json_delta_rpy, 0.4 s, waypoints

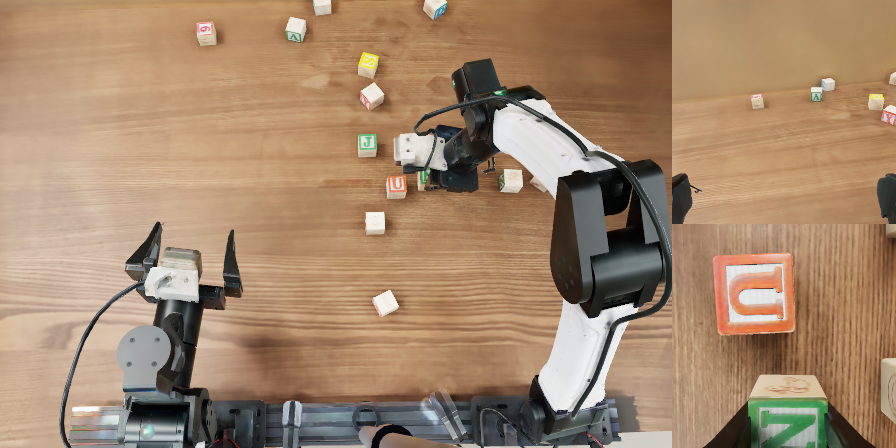R 385 -117 25, 2 33 -94, 100 -2 1, 29. L 243 232 181, 99 -11 -8, -12 -99 -7, 94. Camera 21 46 902, 31 0 -95, -2 -100 0

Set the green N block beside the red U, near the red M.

{"right": {"position": {"x": -10.5, "y": 6.0, "z": -5.5}, "rotation": {"roll": 0.5, "pitch": 1.7, "yaw": 1.7}, "grip": 0.20}, "left": {"position": {"x": 0.0, "y": -0.1, "z": 0.5}, "rotation": {"roll": 0.0, "pitch": -0.1, "yaw": 0.0}}}
